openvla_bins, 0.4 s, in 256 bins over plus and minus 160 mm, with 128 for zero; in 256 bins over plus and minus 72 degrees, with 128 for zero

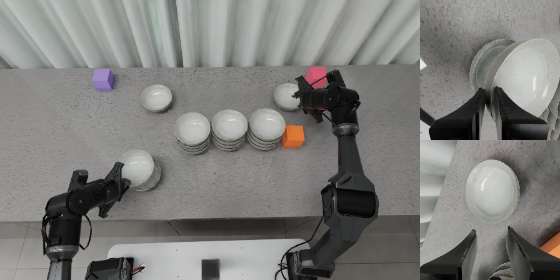R 298 -134 868, -12 -13 98, 51 84 17, 31. L -250 130 764, 22 -6 97, 36 -92 -14, 10. Camera 850, 0 -44 -90

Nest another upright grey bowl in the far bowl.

144 136 158 129 129 130 82 128 128 128 128 128 128 0
